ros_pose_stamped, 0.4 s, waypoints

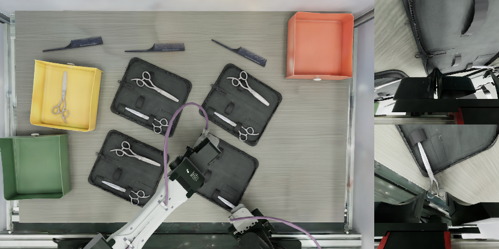R 113 -222 42, 34 17 -92, 63 -77 9, 56. L 263 -34 16, -11 -18 -98, -46 -86 21, 0. Camera 450 -5 844, -3 -2 -100, 1 -100 2
right_pose: {position: {x: 0.1127, y: -0.2219, z: 0.0424}, orientation: {x: -0.922, y: -0.335, z: -0.194, w: 0.023}}
right_gripper: {position: 0.0562}
left_pose: {position: {x: 0.2634, y: -0.0343, z: 0.0163}, orientation: {x: 0.965, y: -0.241, z: -0.030, w: 0.101}}
left_gripper: {position: 0.0000}

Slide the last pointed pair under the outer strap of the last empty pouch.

right_pose: {position: {x: 0.1311, y: -0.1936, z: 0.0286}, orientation: {x: -0.918, y: -0.325, z: -0.226, w: 0.029}}
right_gripper: {position: 0.0502}
left_pose: {position: {x: 0.2613, y: -0.0348, z: 0.0051}, orientation: {x: 0.965, y: -0.240, z: -0.034, w: 0.097}}
